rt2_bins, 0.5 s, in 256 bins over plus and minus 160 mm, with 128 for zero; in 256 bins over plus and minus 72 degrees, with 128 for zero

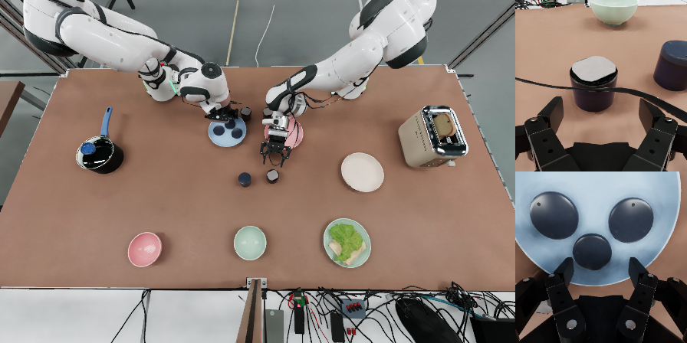R 218 -150 50, -9 -1 -100, -13 -99 2, 73. L 471 83 42, 90 -18 -39, -19 -98 2, 79. Camera 822 24 940, -33 -1 -94, 0 100 -1

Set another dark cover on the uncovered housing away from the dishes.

0 128 128 125 128 128 128 45 128 128 128 128 128 127 27
